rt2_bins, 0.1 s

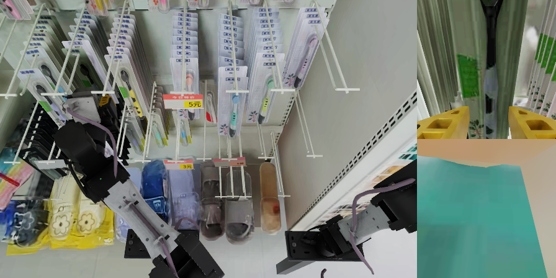R 270 -508 789, 83 -1 -56, -3 -100 -2, 94. L 280 369 803, 99 13 -3, 13 -99 1, 30. Camera -151 80 1371, 49 2 -87, 1 -100 -2

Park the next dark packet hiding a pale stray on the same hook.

0 128 128 128 128 128 128 0 130 128 128 128 128 127 172
